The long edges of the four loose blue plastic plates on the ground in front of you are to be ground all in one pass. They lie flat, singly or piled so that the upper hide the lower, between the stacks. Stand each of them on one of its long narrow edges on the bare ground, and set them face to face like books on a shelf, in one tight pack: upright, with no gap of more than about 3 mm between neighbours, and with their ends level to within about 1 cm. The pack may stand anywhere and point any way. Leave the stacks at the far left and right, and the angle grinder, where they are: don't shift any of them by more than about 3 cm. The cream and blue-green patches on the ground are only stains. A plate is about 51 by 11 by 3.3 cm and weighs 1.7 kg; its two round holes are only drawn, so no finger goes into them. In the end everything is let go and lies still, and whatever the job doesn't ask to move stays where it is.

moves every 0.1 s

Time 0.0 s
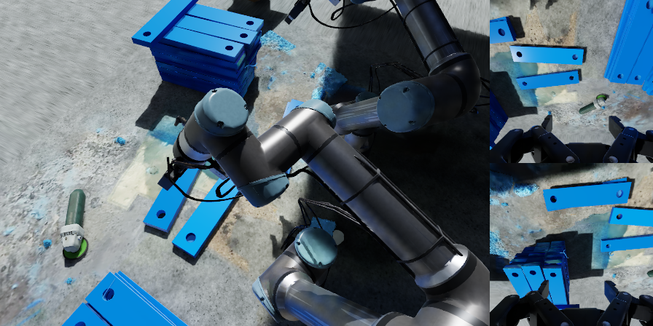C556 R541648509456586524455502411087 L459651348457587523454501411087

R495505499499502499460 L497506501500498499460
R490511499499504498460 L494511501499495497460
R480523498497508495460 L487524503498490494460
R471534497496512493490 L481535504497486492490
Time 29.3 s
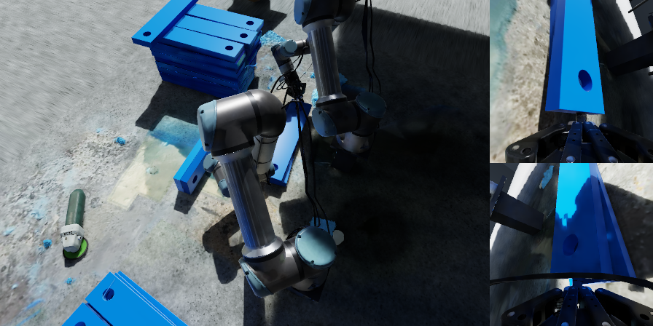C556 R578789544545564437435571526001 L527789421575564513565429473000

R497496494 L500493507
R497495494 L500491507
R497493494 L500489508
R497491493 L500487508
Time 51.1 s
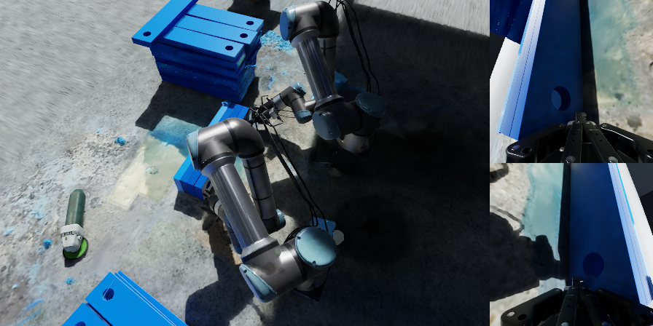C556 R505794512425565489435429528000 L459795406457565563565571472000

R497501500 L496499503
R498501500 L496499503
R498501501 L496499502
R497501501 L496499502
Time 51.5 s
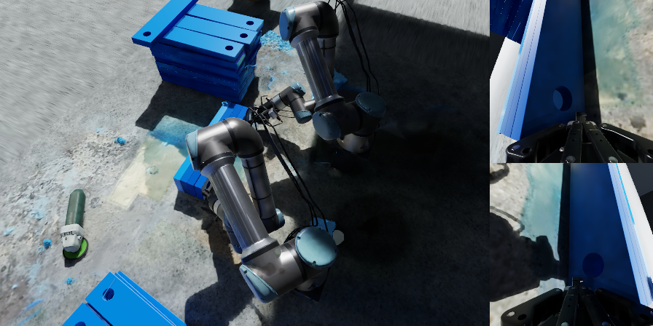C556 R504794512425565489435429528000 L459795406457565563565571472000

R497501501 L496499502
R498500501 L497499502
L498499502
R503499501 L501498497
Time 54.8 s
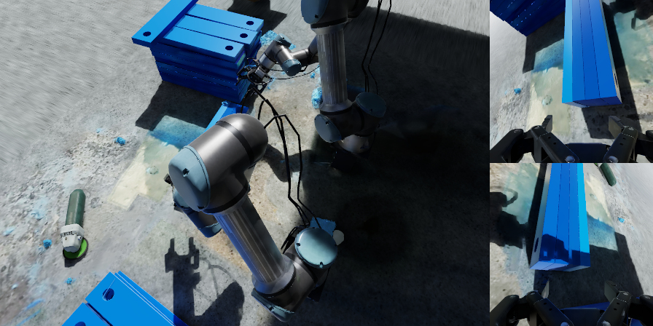C556 R496761534441579481421450535088 L436761398475579555579550465087

L499499501
hold
hold
hold
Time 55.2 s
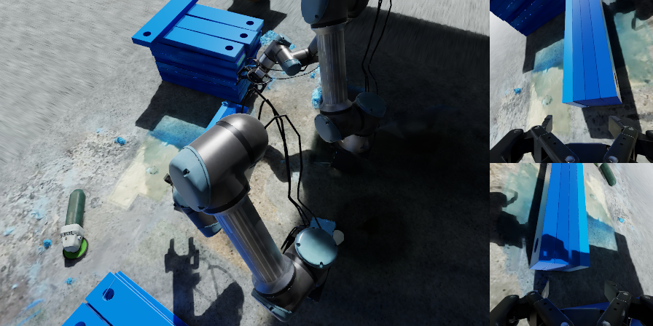C556 R496761534441579481421450535088 L436760398475579555579550465087

hold
hold
hold
hold
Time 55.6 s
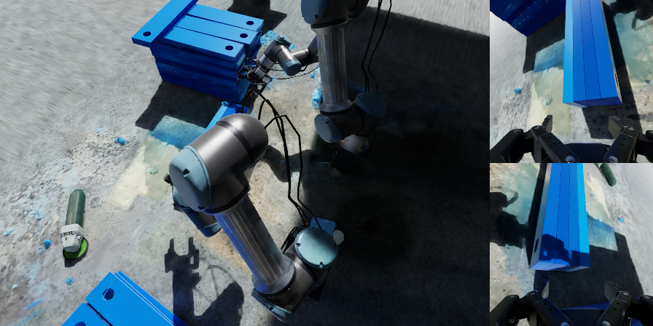C556 R496761533442579481421450535088 L436760398475579555579550465087

hold
hold
hold
hold
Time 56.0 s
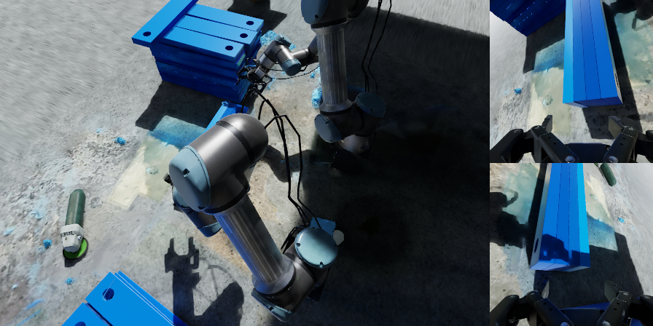C556 R496761533442579481421450535088 L436760398475579555579550465087

done
